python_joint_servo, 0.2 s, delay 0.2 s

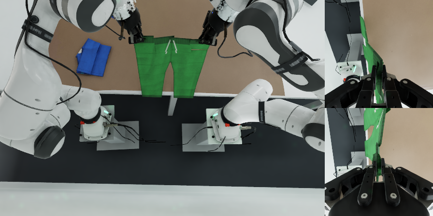R joints 42 -52 4 -126 8 89 -42, 177 -156 454, 9 23 -97, 100 -1 9, 13. L joints -12 -50 -27 -117 -27 85 -125, 180 80 453, 11 -21 -97, 99 -1 11, 13. Camera -266 -4 1055, 27 -1 -96, 2 -100 1
right.servo_j([0.736, -0.910, 0.077, -2.199, 0.133, 1.546, -0.732])
right.gripper.move(0.013)
left.servo_j([-0.218, -0.873, -0.470, -2.039, -0.475, 1.476, -2.174])
left.gripper.move(0.013)

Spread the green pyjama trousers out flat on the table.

right.servo_j([0.703, -0.853, 0.039, -2.280, 0.034, 1.731, -0.832])
right.gripper.move(0.000)
left.servo_j([-0.154, -0.814, -0.511, -2.121, -0.440, 1.676, -2.090])
left.gripper.move(0.000)
